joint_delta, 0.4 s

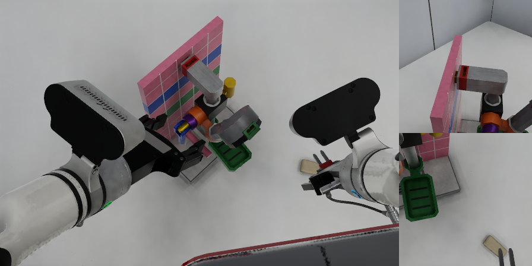R joints 58 83 -160 -123 -138 -84 269, 263 -166 162, 30 -5 -95, 28 -95 14, 19. L joints -6 -108 111 122 -39 -64 11, 326 49 233, 48 -57 -67, -72 -69 7, 58. Camera 100 55 831, 35 -6 -93, -16 -99 0

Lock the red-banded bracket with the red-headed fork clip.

R511459518477499527331481 L499503503500500503496501
